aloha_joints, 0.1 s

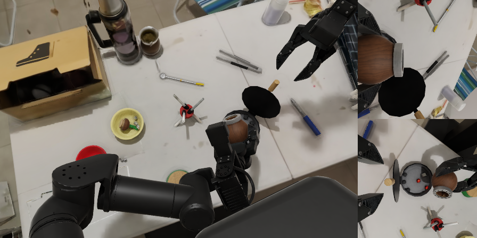R joints 35 -116 -18 -97 -32 -22 70, 387 -324 275, -18 29 -94, 86 51 -1, 51. L joints 122 166 64 -120 93 -35 73, 296 -167 149, 60 -47 -65, -16 -86 48, 80. Camera 166 63 862, 30 -10 -95, -32 -95 0
[2.127, 2.896, 1.117, -2.087, 1.622, -0.616, 1.267, 0.74, 0.608, -2.028, -0.308, -1.689, -0.566, -0.377, 1.223, 0.47]

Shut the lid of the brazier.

[2.100, 2.827, 1.061, -2.122, 1.433, -0.590, 1.310, 0.36, 0.608, -2.028, -0.308, -1.689, -0.566, -0.377, 1.223, 0.46]
